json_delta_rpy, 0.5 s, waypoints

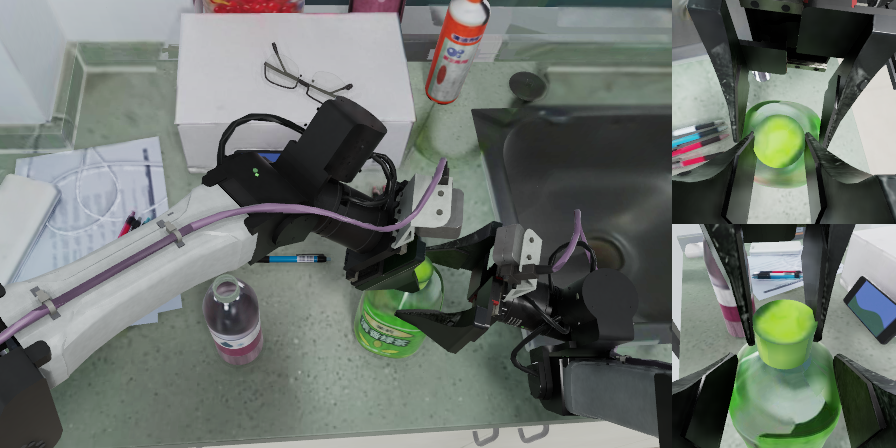R 266 -150 163, 31 95 4, 95 -31 0, 78. L 268 -142 201, -17 -85 -50, -98 18 2, 37. Camera 3 0 805, 47 -8 -88, -4 -100 7

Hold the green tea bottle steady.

{"right": {"position": {"x": -8.2, "y": 1.2, "z": -19.9}, "rotation": {"roll": 0.1, "pitch": 6.5, "yaw": 0.4}, "grip": 0.76}, "left": {"position": {"x": -1.9, "y": 1.0, "z": -8.4}, "rotation": {"roll": -0.1, "pitch": 0.1, "yaw": -19.8}, "grip": 0.00}}
